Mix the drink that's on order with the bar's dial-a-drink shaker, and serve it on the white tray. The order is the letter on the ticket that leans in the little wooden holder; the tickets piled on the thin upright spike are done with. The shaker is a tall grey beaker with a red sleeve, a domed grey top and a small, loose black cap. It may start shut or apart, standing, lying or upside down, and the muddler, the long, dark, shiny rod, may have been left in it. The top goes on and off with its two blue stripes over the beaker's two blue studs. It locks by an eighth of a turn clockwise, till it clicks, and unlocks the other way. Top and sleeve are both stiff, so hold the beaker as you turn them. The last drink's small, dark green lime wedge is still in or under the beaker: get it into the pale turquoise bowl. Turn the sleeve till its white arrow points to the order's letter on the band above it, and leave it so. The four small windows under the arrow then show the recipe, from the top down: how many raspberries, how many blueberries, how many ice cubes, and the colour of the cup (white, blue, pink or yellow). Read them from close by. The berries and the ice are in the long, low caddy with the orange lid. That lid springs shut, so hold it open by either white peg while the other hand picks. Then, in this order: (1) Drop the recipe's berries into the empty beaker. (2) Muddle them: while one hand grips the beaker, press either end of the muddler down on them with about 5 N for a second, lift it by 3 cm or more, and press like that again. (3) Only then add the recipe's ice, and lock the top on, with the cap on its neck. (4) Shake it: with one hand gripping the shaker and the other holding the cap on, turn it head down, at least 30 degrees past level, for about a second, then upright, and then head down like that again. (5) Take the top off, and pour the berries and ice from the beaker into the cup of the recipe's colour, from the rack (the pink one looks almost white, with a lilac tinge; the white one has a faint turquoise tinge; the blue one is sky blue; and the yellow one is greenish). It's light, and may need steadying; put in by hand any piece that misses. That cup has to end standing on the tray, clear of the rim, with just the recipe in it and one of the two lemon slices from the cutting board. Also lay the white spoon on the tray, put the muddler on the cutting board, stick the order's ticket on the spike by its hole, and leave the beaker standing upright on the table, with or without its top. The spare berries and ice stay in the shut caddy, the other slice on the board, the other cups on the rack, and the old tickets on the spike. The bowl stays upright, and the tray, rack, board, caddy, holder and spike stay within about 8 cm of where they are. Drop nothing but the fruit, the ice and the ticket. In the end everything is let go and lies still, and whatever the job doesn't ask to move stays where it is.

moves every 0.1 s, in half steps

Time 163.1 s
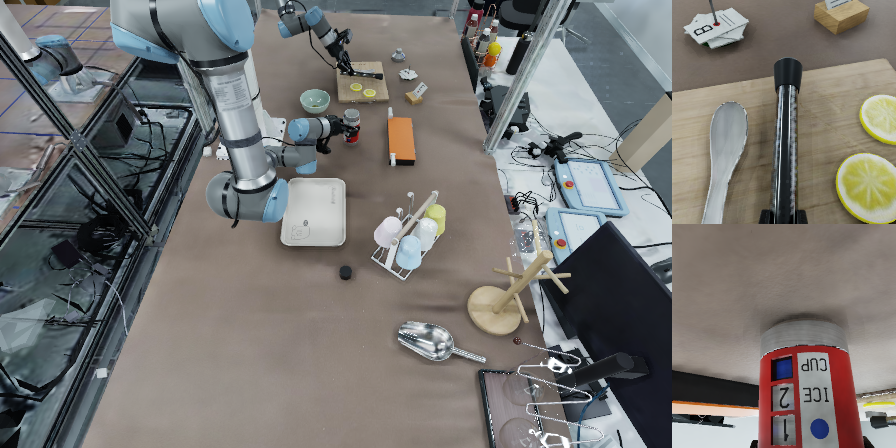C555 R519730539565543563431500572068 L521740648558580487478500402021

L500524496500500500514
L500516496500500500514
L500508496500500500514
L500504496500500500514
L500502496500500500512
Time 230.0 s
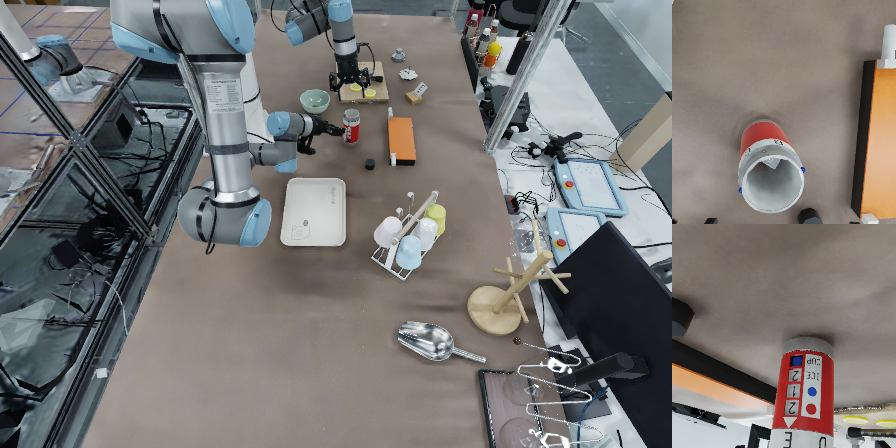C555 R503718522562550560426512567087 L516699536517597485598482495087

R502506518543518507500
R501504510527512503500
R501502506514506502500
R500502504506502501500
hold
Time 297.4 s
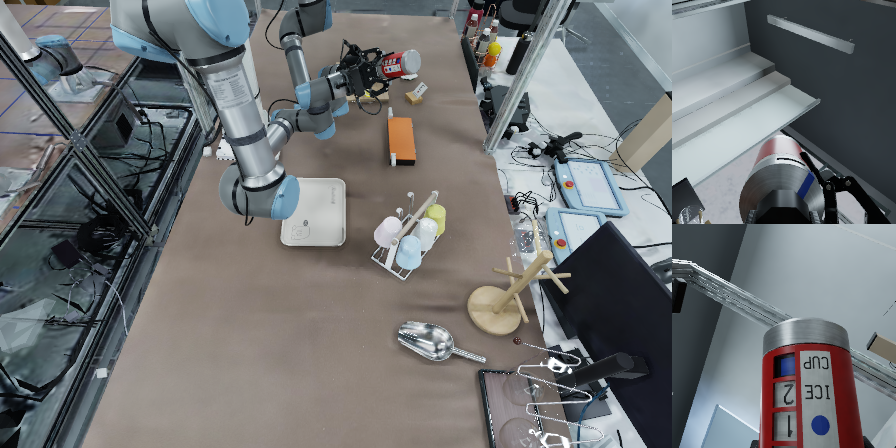C555 R549647511594481529531584456068 L533659523553448433430429500038

R495492509485498490490 L504502496487500487490
R495492509485498488490 L504502496487500487490
R495492511485498488490 L504502496485500488490
R495494509489498489490 L504500498489500491490
R497494508493498493490 L504498498491500493490
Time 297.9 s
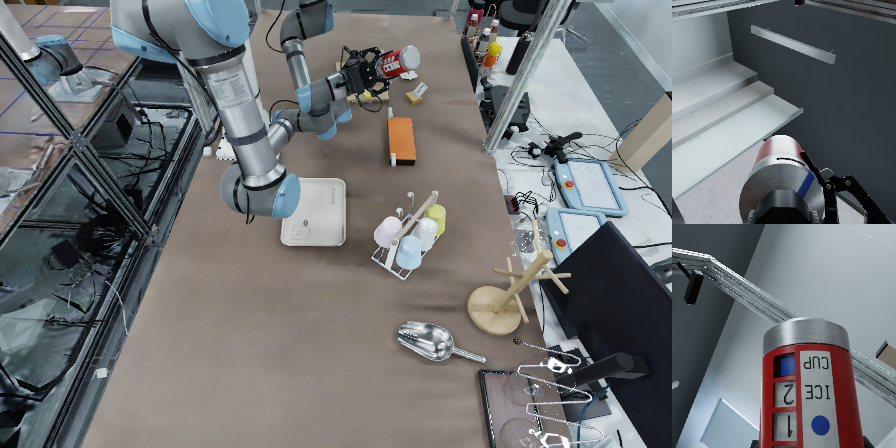C555 R549646511592478531536579450068 L533660523549440437426433505038

R497496508 L502496498496500496490
R499498506 L502496500
R499498506 L502496500
R499498506 L502496500
R499498506 L502496498
R499500506 L502496498
R499500506 L502496498
R499500506 L502496498
R499498506 L502496498
R499498506 L502496498
R499498506 L502496498
R499498506 L502496498
R499498506 L502496498
R499498506 L502496498
R499498506 L502496498
R499498506 L502496498
R499498506 L502496498
R499498506 L502496498
R499498506 L502496498
R499498506 L502496498
R499498506 L502496498
R499498506 L502496498
R500504502511498511490 L500490500511500511490
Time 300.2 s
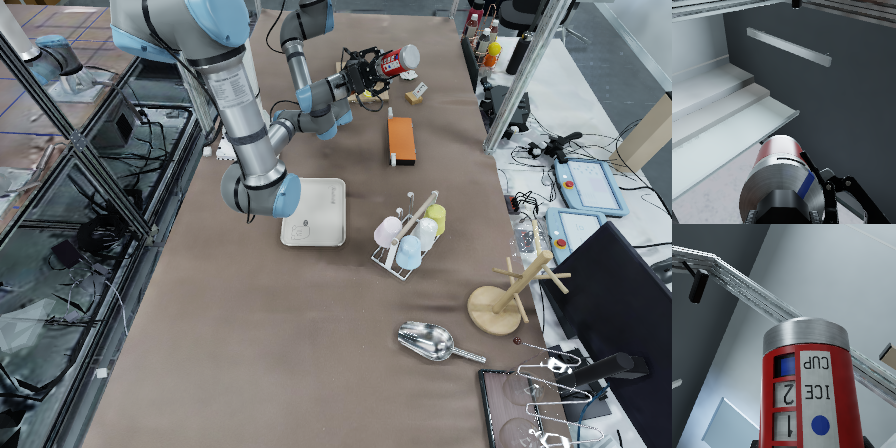C555 R549646511592477531537578449068 L533660523549439437425434506038

R504510500523498522490 L496486504524500519490
R506518497534498532490 L494482505536500530490
R506524495542498537490 L493480507542500537490
R504526498547498541490 L493478507547498541490
R504528498549498543490 L493478507549498543490
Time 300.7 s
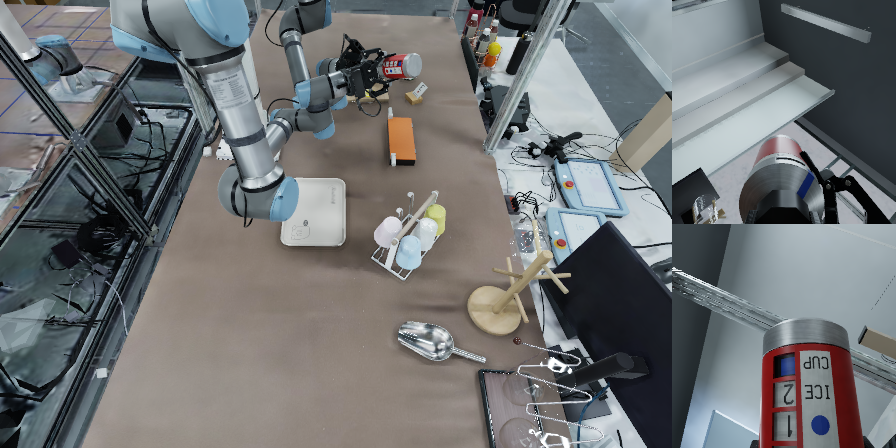C555 R550648510595486528524590464068 L533658524556459428435424493038

R502528500549498545490 L493476507549498545490
R500530502549498545490 L495476507551500545490
R498530504549498545490 L494476505551500545490
R498530504551498545490 L496476504551500545490
R497530506551498545490 L498478504551500545490
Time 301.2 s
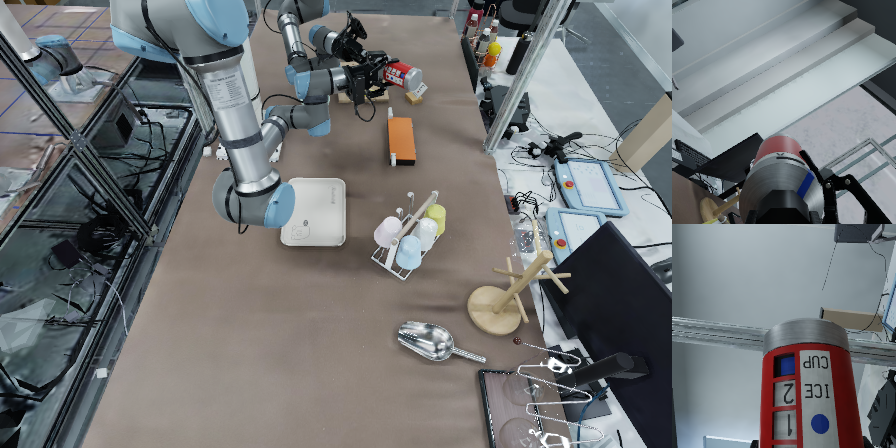C555 R551653509597501526502599489068 L532654524562493422454416471038

R495530507551498545490 L498478504549500545490
R493532509551498545490 L498480504549500545490
R489534511551498545490 L498482504549498545490
R487538513549498543490 L499490506547498541490
R484540516545498539490 L497498506545498539490
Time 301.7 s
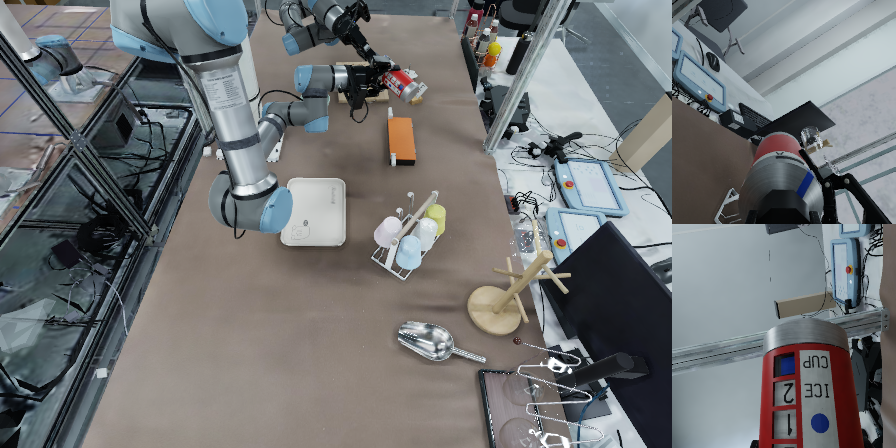C555 R550659510595515529480597515068 L532651524560527425473418449038

R484536516540500534490 L497502506538498534490
R484536516538500532490 L497504506536500532490
R484536518538500532490 L497506506536500530490
R484534516533500528490 L499506506533500528490
R484534516536500530490 L498508504533500528490
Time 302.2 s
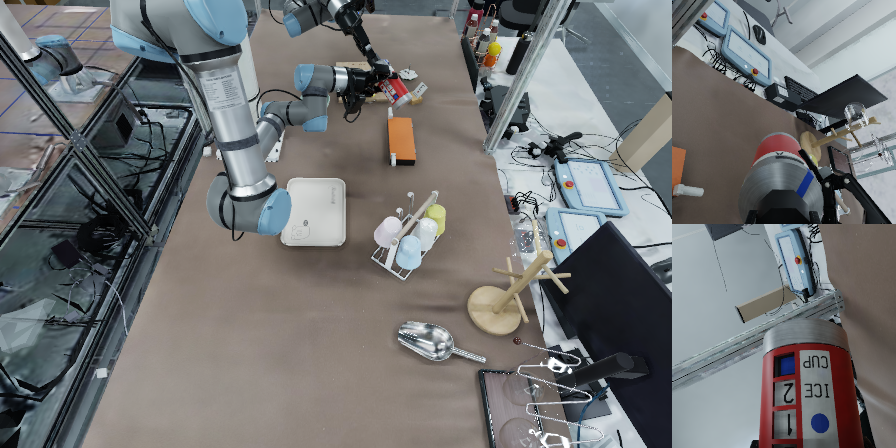C555 R548665512591526533464587533068 L531652524553551432486426434038

R482534516536500530490 L498508504534498530490
R484532516533500528490 L498508504531498529490
R484532518535500528490 L498510502533498528490
R482532518536500530490 L500510502536498530490
R484530516533500528490 L500510502533500528490
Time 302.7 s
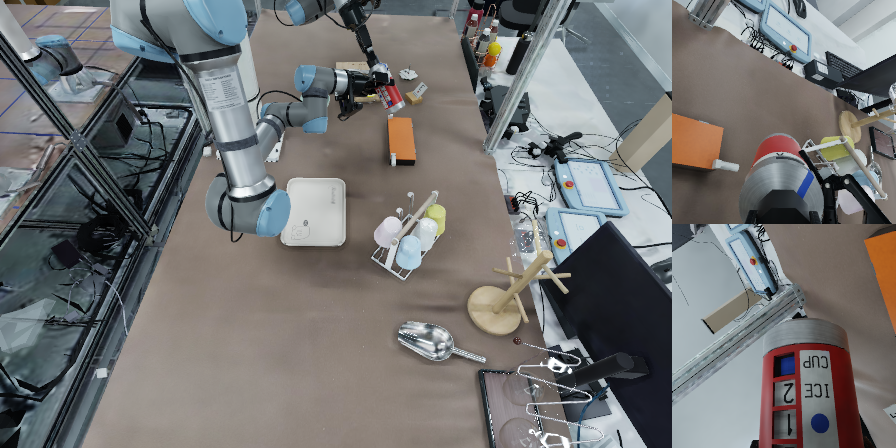C555 R545671515586533538451573548068 L531653524544570443497438422038

R482532518533500528490 L500512500534500530490
R482532518536500530490 L500514500536500530490
R484530518533500526490 L500514500531500529490
R482530518535500528490 L500514500533500528490
R482530520536500530490 L502516500536500530490
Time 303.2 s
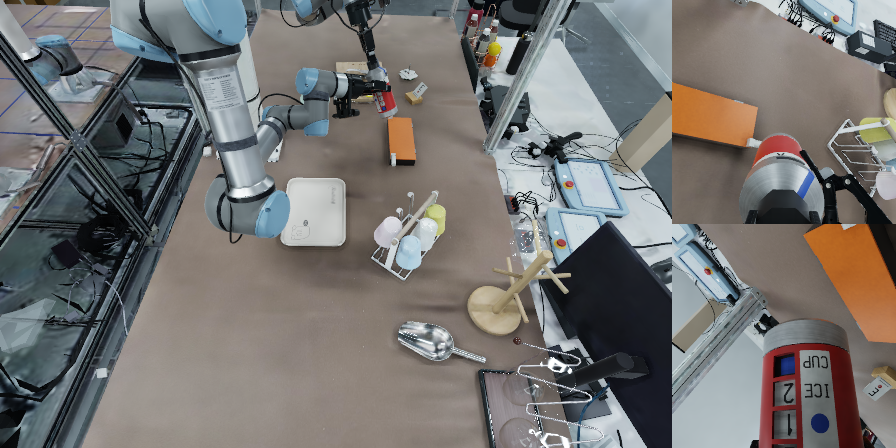C555 R542676518581539544441555559068 L531655524532584457505453412038

R484526518533500528490 L502514498533500528490
R482526518534500530490 L502516498534498530490
R480528520536500530490 L502516498536498530490
R482524518533500526490 L502516498531498529490
R480524520535500528490 L502518498534500530490
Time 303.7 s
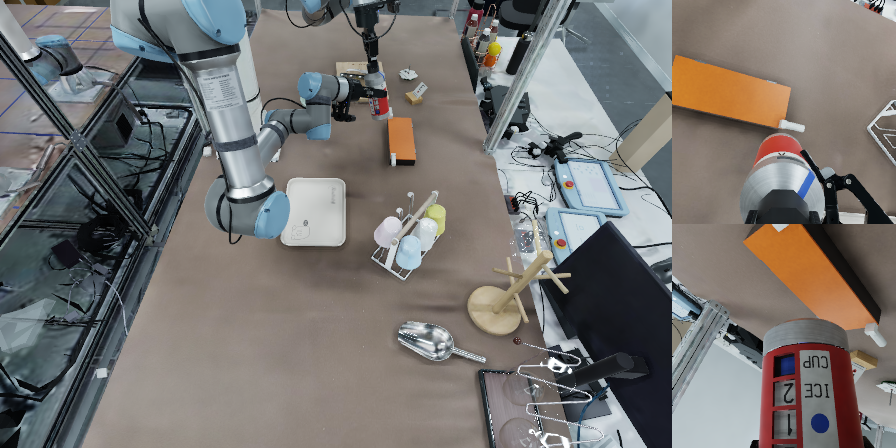C555 R539681521574542552434534567068 L531658524518595473512471405038

R480524520536500530490 L502518496536500530490
R482522518533500526490 L502518498533500528490
R480522520536500530490 L502520498536500530490
R478522523538500532490 L502522498536500532490
R482518518531500527490 L502518498531500527490
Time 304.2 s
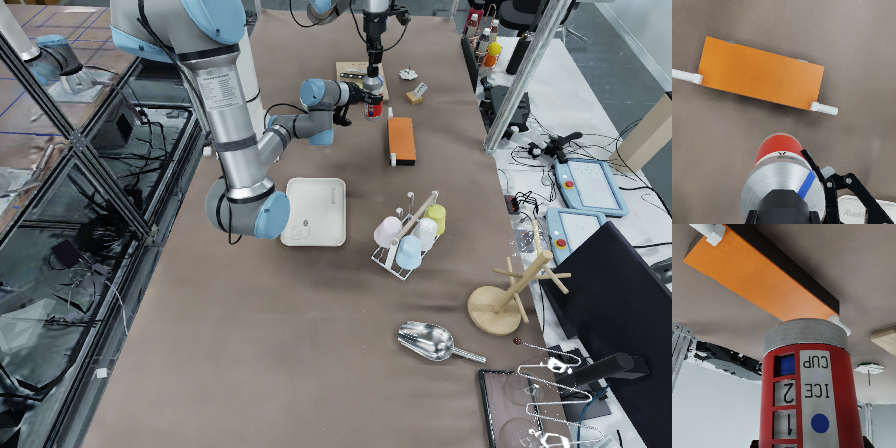C555 R536686524568543560430511571068 L531661523503600491515490402038

R484522516524500519490 L498524502522500520490
R485526514515500512490 L495530507515500512490
R487532513509500505490 L491536511509500507490
R485536514 L485542514504498504490
R486538516 L481546512
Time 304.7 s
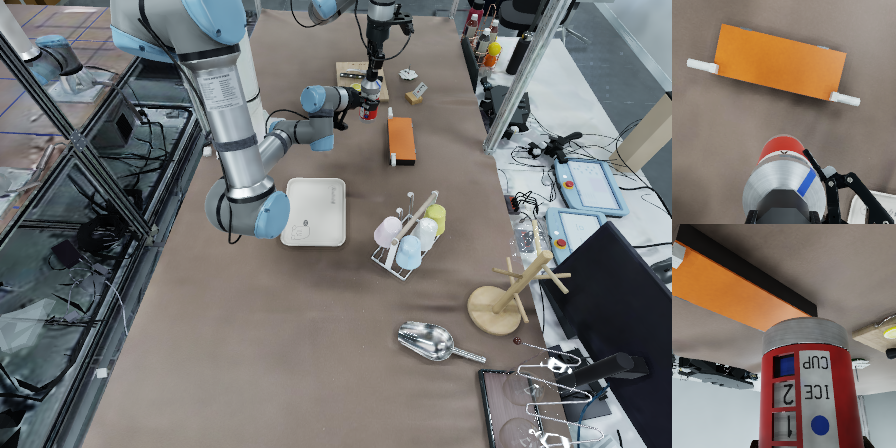C555 R533691526565543563430500572068 L530665524496600498515499401038

R486538516 L481550514
R487530513 L485542512
R487530513 L483542512
R487532513 L483544512
R485534514 L483546514
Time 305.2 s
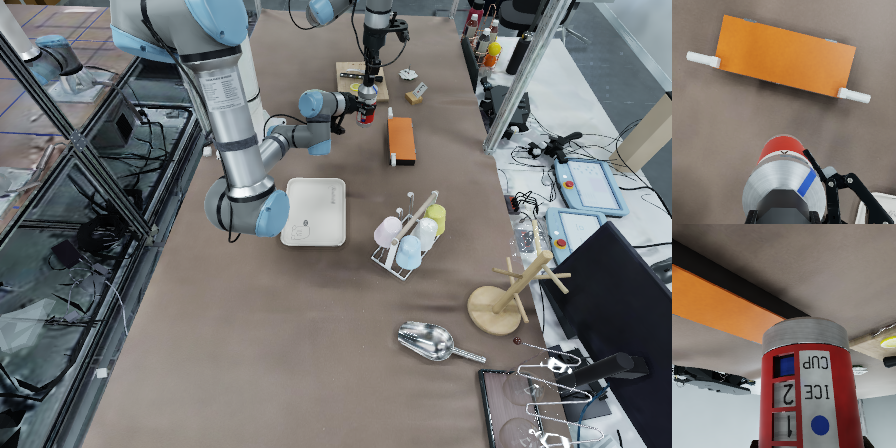C555 R531697528565543563430500572068 L528671526496600498516499401038

R486536516 L481548514
R486538516 L481548514
R486538516 L482550516
R487530513 L485542514
R487530513 L483542514
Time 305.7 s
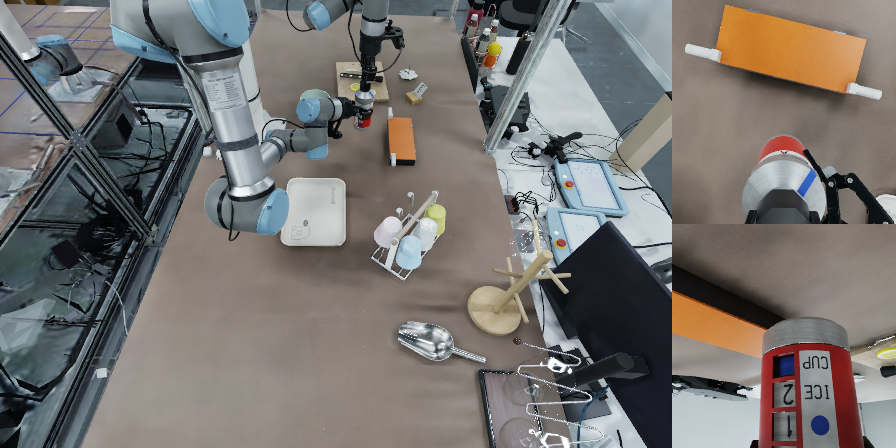C555 R529703530565543563430500572068 L526677528496600498516499401038

R487532513 L483542514
R485534514 L483546514
R486536516 L481548514
R486538516 L481548514
R486538516 L482550516
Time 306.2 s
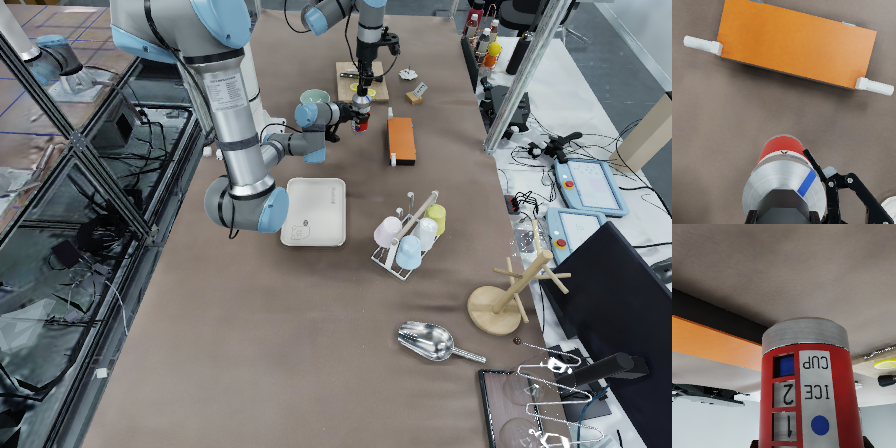C555 R527709532565543563430500572068 L524683529496600498516499401038

R487530513 L483542514
R487530513 L483542514
R487532513 L483542514
R486534516 L483544514
R486536516 L483548514
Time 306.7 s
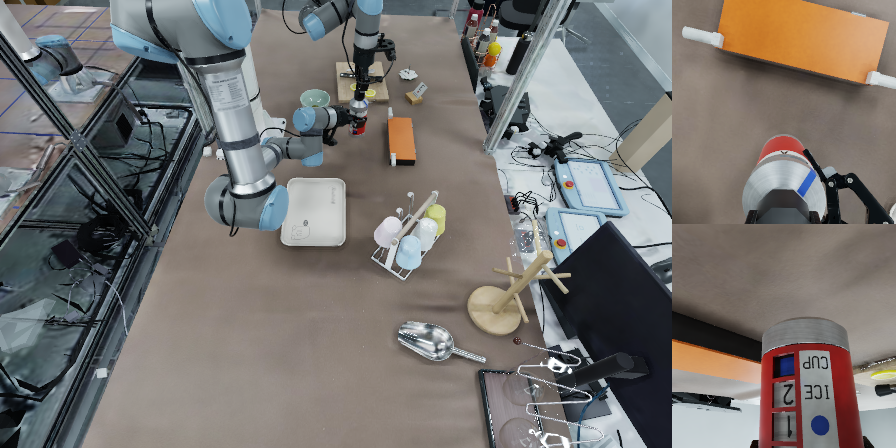C555 R525715534565543563430500572068 L522689531496600498516499401038

R486536516 L483548514
R486536516 L483546514
R487530513 L483542512
R489528513 L485538512
R489524511 L485536512
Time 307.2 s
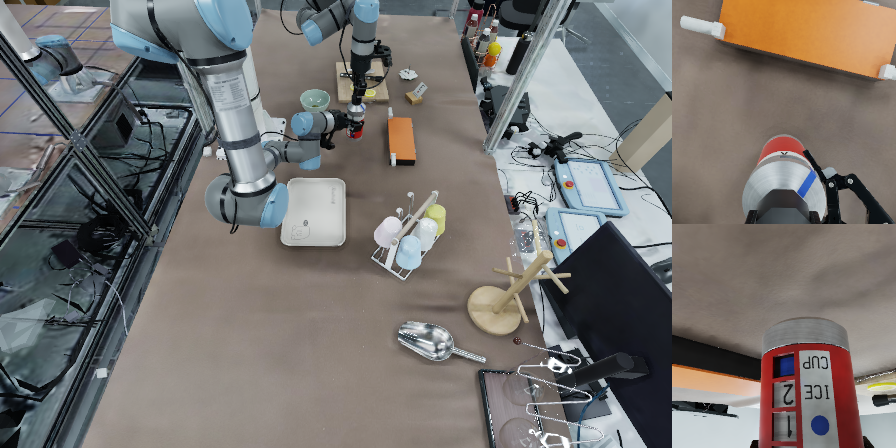C555 R522721536565543563430500572068 L520695533496600498516499401038

R491522511 L487534512
R491520511 L487530510
R493518511 L489528509
R493516509 L489526509
R495514509 L491524507
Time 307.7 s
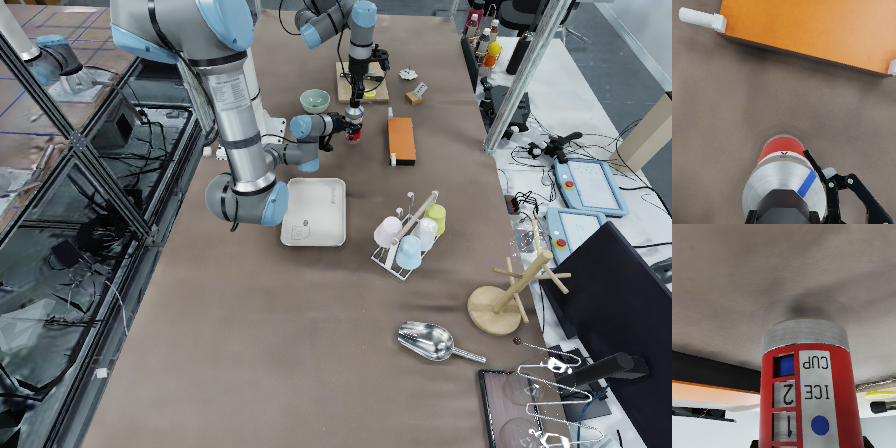C555 R521725537565543563430500572068 L518699534496600498516499401038

R495512509 L491522507
R495510507 L491522507
R495510507 L491520507
R497508506 L493518505
R497506506 L493516505
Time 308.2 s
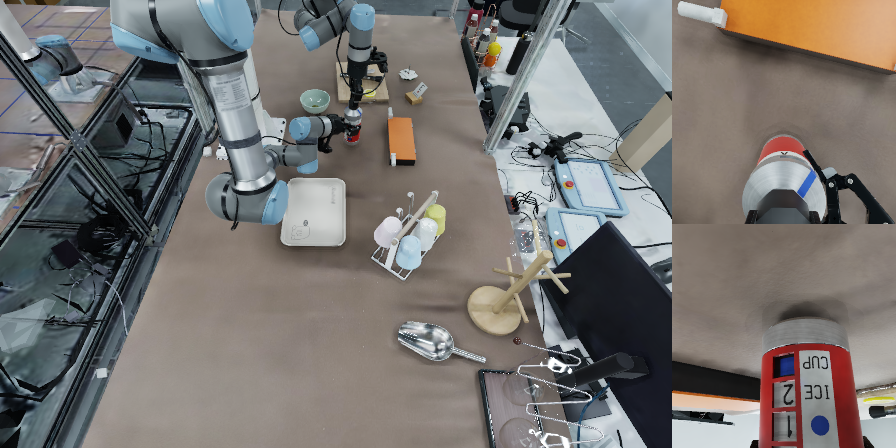C555 R520727538565543563430500572068 L517702535496600498516499401038

R499504506 L494516505
R499504506 L494514505
R498504504 L494514505
R498502504 L494512505
R498502504 L494512505
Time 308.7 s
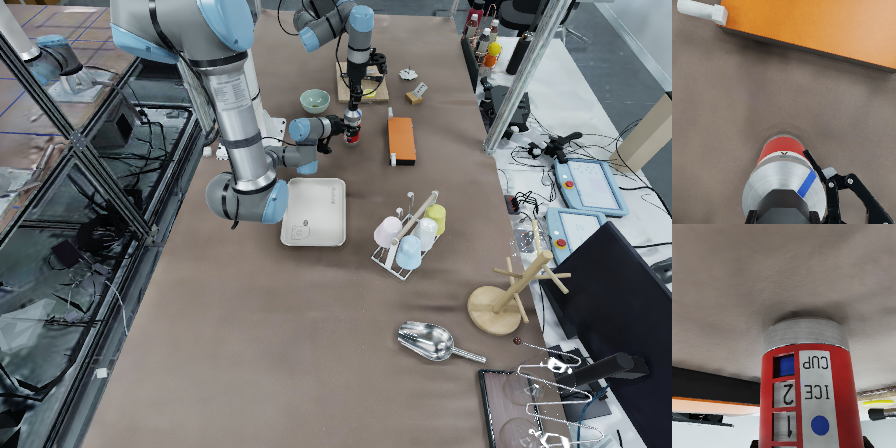C555 R520729538565543563430500572068 L517703535496600498516499401038

R498502504 L494512505
R498502504 L494512505
R498502504 L494512505
R498502504 L494512505
R498504504 L494510503
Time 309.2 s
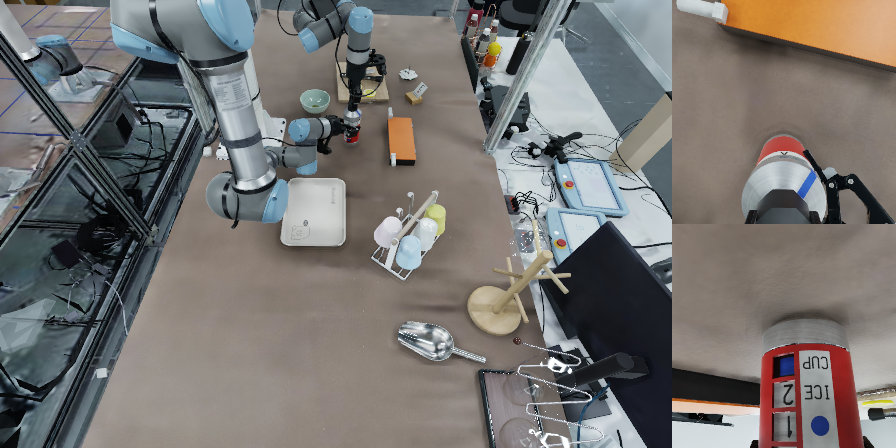C555 R519729539565542563430500572068 L516704536496600498516499401038

R498506502 L496508502
R498508502 L496508502
R498508502 L496508502
R498508500 L496506502
R498508500 L496506502
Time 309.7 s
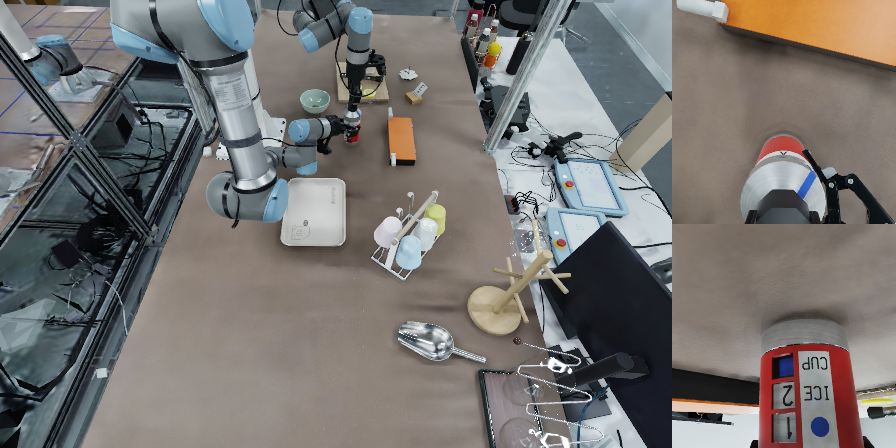C555 R519729539565541564430500572068 L516704536496600498516499401038

R498508500 L496506500
R498508500 L496506500
R498508498 L496506500
R498508498 L496506500
R498506498 L498506500
R498506498 L498504502
R498506498 L498504502502502500540
R498506498 L498504502502502500540
R498506498 L498504502502500500540
